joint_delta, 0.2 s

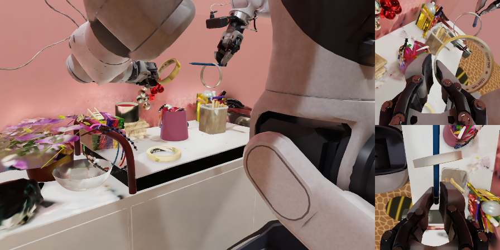R joints -13 -43 9 -102 -7 -36 70, 402 -81 258, 0 46 -89, 100 2 1, 7. L joints 89 -49 -73 -88 14 -50 -31, 418 176 218, 38 -91 -19, -75 -42 51, 4. Camera -312 627 279, 76 -60 -24, -61 -79 1

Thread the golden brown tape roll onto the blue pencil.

R500500500500500500500493 L474449523535487485516496
